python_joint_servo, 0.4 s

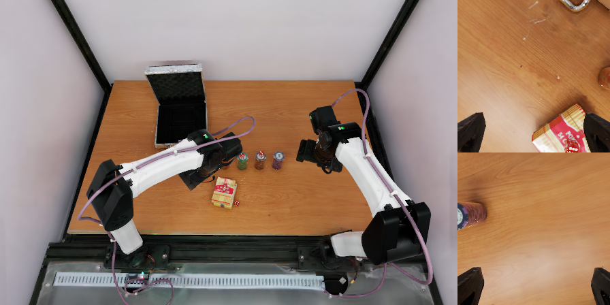R joints 13 77 66 -65 7 29, 270 -266 165, 27 -6 -96, -30 -96 -2, 81. L joints -51 98 81 -75 -23 -93, 237 113 142, 27 27 -92, 67 -74 -3, 75. Camera -172 -6 965, 51 2 -86, 1 -100 -2
right.servo_j([0.224, 1.344, 1.155, -1.129, 0.125, 0.508])
right.gripper.move(0.081)
left.servo_j([-0.897, 1.717, 1.408, -1.311, -0.394, -1.630])
left.gripper.move(0.075)

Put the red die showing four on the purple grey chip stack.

right.servo_j([0.359, 1.294, 1.060, -1.054, 0.080, 0.408])
right.gripper.move(0.072)
left.servo_j([-0.736, 1.592, 1.368, -1.394, -0.397, -1.644])
left.gripper.move(0.089)
